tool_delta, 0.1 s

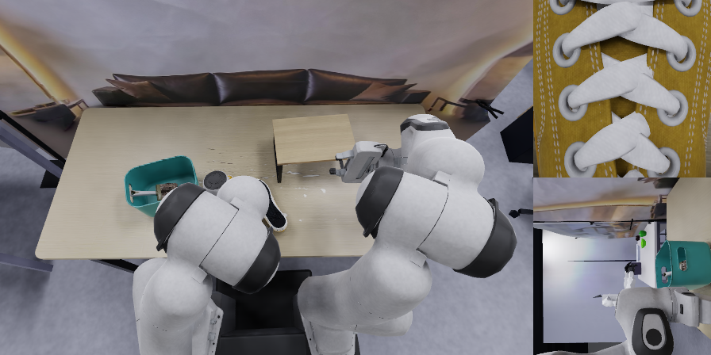R 204 762 412, -100 0 -4, 0 100 0, 78. L -156 1033 354, 1 100 -1, 100 0 7, 70. Camera 1065, -1 90 44, 100 1 0

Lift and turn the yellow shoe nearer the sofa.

R500500500500500500501 L500500500500500500459
